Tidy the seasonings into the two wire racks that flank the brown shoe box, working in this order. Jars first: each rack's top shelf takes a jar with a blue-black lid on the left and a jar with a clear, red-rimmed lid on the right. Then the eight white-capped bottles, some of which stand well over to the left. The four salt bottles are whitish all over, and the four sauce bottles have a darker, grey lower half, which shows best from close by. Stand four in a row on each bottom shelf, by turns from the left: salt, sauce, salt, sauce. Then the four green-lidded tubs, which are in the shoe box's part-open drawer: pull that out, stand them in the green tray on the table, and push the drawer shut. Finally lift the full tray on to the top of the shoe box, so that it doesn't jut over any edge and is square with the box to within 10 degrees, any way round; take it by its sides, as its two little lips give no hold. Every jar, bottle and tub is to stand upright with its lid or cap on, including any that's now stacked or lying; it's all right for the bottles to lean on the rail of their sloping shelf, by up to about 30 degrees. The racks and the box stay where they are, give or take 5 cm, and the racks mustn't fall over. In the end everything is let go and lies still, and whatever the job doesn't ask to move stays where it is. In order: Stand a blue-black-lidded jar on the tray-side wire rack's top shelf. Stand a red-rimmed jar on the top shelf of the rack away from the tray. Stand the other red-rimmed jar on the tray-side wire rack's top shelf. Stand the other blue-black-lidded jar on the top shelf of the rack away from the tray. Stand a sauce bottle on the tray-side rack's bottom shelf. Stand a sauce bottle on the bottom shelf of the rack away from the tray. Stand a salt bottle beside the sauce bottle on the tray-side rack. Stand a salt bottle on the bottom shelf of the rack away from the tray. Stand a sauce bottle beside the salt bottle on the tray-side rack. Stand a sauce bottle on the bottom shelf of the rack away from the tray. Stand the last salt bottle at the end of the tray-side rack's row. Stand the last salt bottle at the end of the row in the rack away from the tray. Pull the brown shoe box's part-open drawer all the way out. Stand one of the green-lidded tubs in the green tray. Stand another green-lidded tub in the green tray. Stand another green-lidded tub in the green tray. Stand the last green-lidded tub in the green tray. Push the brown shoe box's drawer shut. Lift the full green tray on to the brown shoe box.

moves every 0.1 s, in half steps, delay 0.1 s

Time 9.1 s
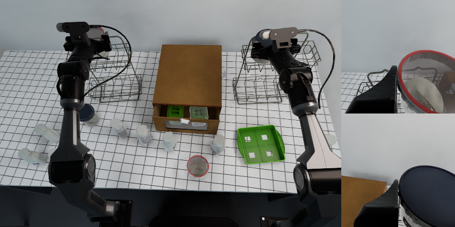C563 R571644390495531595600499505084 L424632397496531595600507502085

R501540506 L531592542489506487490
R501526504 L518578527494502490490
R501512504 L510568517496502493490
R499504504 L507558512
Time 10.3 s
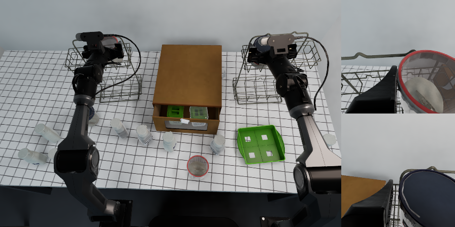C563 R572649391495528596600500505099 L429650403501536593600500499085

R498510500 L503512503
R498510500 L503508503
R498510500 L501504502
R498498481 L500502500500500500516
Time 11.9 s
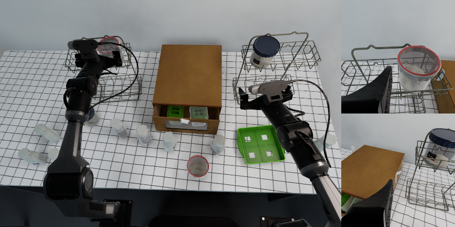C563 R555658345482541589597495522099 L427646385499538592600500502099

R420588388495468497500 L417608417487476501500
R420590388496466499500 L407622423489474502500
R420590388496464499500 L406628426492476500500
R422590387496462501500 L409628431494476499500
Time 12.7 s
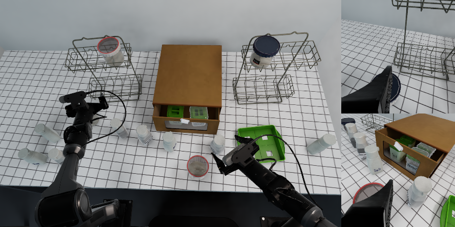C563 R529691305447549569578497563099 L400686360475547585596500528099

R446566407497464503500 L432610449494480499500
R459550431497472503500 L448588459494484499500
R468542445498478501500 L459570466494488499500
R481524469498488501500 L474544478496494499500
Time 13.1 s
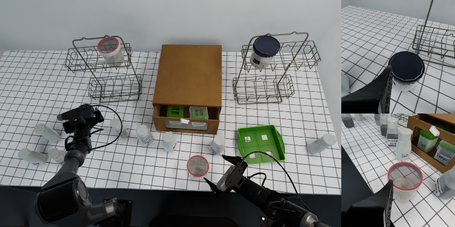C563 R522700292434549557565500576099 L391699353467548581593500537099

R491514486 L487530487
R497506497 L496520491
R498506500 L498518491
R500506500 L498520491494498499500
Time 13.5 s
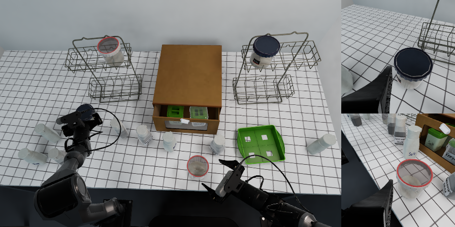C563 R520701290432549555563500578099 L389701352466547581592500538099

R500506500 L498520491494498499500
R500506500 L497516493
R500504500 L499510496
L499504498
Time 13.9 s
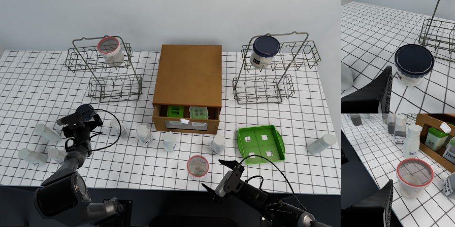C563 R520701290433549555563500578099 L389703351466549580592500539099

hold
hold
hold
R487512511 L492516515
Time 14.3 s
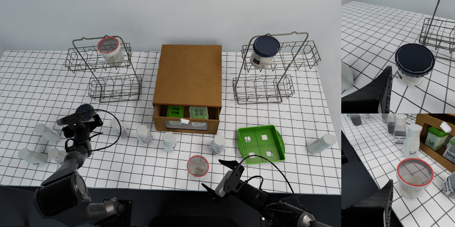C563 R520701290433549555563500577099 L389703351466549580592500539099

R473524520 L485528529
R460530530 L477534546
R450530536 L472530559
R447524541503498505500 L471524561
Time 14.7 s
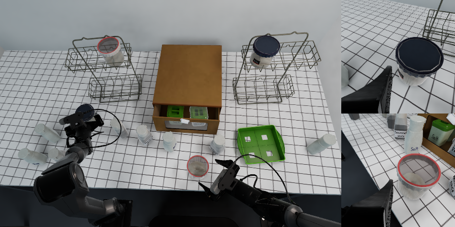C563 R516708293434552554563500578099 L386711356467552578592500539099

R447524541505498505500 L474522560
R452522538503498505500 L477516552
R457520535503500505500 L480512549
R470508524 L488500534
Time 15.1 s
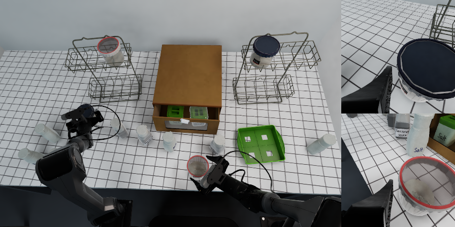C563 R509714298433552554562500578099 L383717363467552579592500539099

R482498516 L493492521
R491492510 L497486514
R494490507 L497486512
R494490507 L497486512
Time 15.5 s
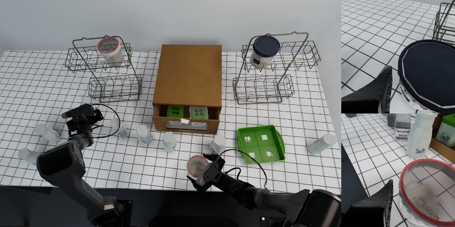C563 R507715300433551554562500578099 L382718365467552579592500539099

R494490507 L497486512
R495492505501500502460 L500488510504500501460
R497494503501500502460 L501492506502500500460
R500496502500500502460 L501496502500500500460
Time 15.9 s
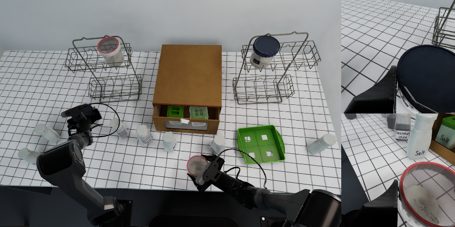C563 R507715300433550554562500578085 L382716366466550579592500539086

R500496502500500502460 L500498500500500500460
R500496502500500502460 L500498500500500500460
hold
hold
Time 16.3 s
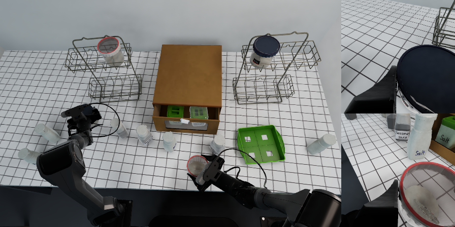C563 R507715300432550554562501578085 L382716366466550579592500539086

R500474502 L500476500
R500452502 L500454500
R504418509499506504490 L504420501500500502490
R510396519496512507490 L505394505501502506490
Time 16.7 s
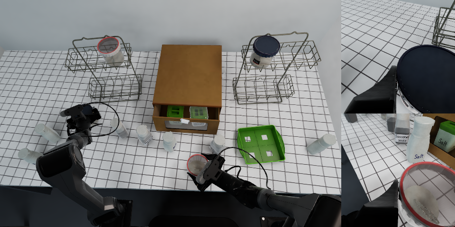C563 R506708301432549554563501578085 L382713365466553578592500539086

R526376537491524512490 L511364507500506510490
R540364555488534518490 L517348508499508512490
R560366570490538514490 L525336508497512514490
R572372579494538509490 L529334507496514516490
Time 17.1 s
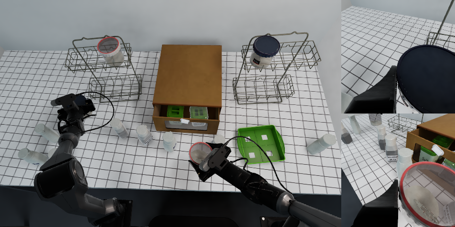C563 R512686310438546563574508567085 L383690367466552579593506536086

R587386584501534494490 L532340505495514513490
R596396589506530483490 L530344505494514515490
R606408589510528474490 L528362504497514514490
R611414588512524468490 L525378506498514510490
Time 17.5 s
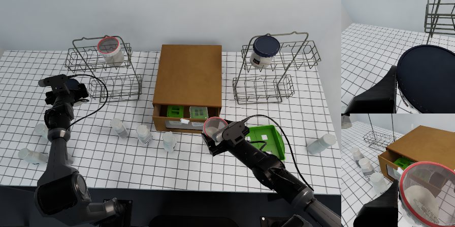C563 R527668325454547575586503551085 L387665370469552580595513529086

R615418589508522467490 L519404505501512506490
R615424589504522466490 L518424504501510502490
R615428587501520471490 L512456503501508502490
R616428585497518477490 L508478500
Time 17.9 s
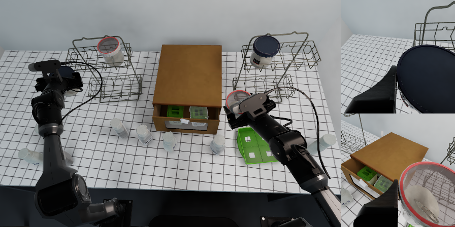C563 R544655339472549583591486539085 L389653371472551581596515524086

R618428583498516481490 L502492500
R616430581497516485490 L500494500
R615432581498516489490 L500494500
R613434580498516491490 L500494500
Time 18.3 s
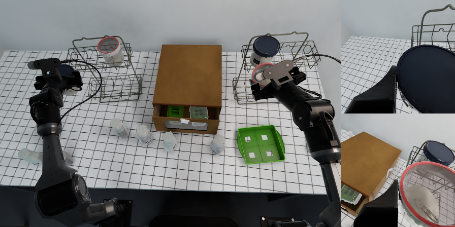C563 R568641357489551585593476527085 L390652371473551581596516522086

R600444573499516496490 L500494500
R585454565500514500490 L500494500
R560468549501510504490 L500494500
R545478537501508504490 L500494500
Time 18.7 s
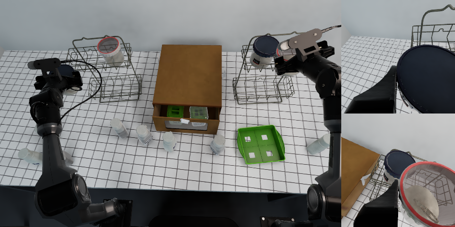C563 R584633369499551586595473517085 L390652371473551581596516522086

R520488519501504504490 L500494500
R504492507 L500496500
R496496499
R494494499
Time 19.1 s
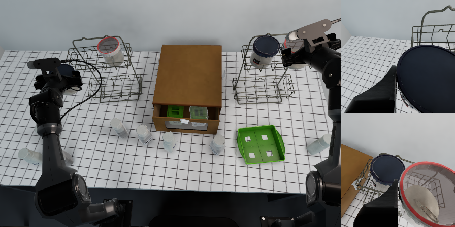C563 R587632372500551586596474515085 L390652371473551582596516522086

R497494497
R495494497
R496496499
R496496499
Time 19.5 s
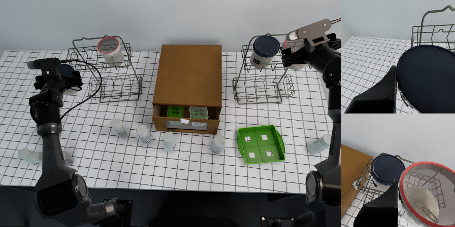C563 R587632372500551586596475515085 L390652371473551582596516522086

R498496500
hold
hold
hold
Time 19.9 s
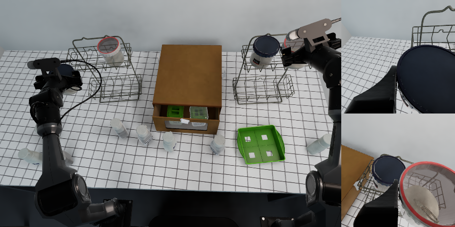C563 R587631371499550586596475515085 L390652371473551582596516522086

hold
R519498517501504502490 L505476505498502500490
R535496533503508505490 L512452511498504500490
R558502559507516514490 L520428529499510498490
R571512574509522523490 L527426543497512493490
R565534573506524528490 L531444569500514490490
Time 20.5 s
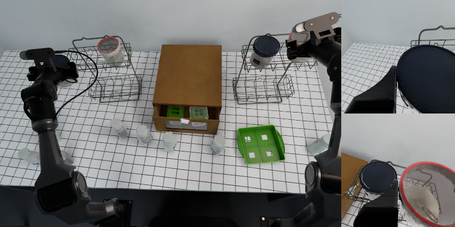C563 R594631379503547588598480508085 L391637375475547585597515520086

R554550566505522530490 L533462588502514484490
R538562550502518527490 L531498602502514482490
R528568539500514525490 L529526605503512480490
R517558525498510516490 L524562590496510481490
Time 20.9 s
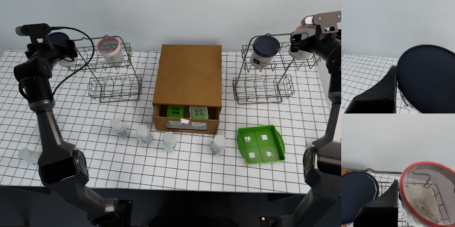C563 R602641388505549587600495497085 L396630391484543589599508513086

R508550516500506510490 L519586574492506482490
R504536509501504504490 L513592548489504487490
R503524507 L509588533490502491490
R500512502 L506572518493502494490
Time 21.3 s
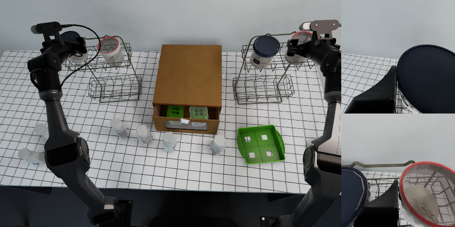C563 R604651390505552585600500494085 L398643400490548587599502511086

R498504500 L504560511495502497490
R496504499 L504548507
L503536503
L504522501
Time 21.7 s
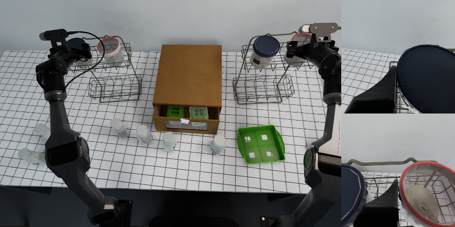C563 R604651390505550587600500494085 L397651401491550586599501510086

R496502501 L506510499
R496502501 L507502497
R496502501 L507500496
R496502501500500500516 L507502496
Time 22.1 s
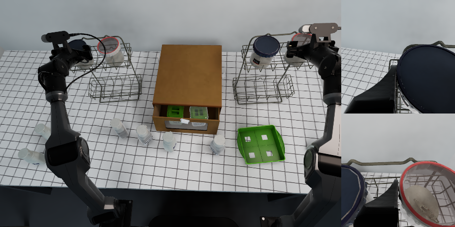C563 R604651390506549587600500493085 L397652401491550586599501510086

R496502501500500500516 L507504497
R496502501500500500513 L506504499
R498504500 L504502499
R500508500
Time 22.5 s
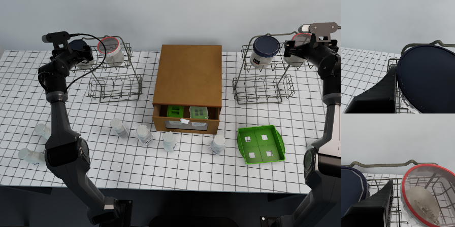C563 R603650390506548587600500494099 L398653401491550586600500510086

R502508499
R502508499 L500500500500500500515
R500506500 L500500500500500500515
L500500500500500500512
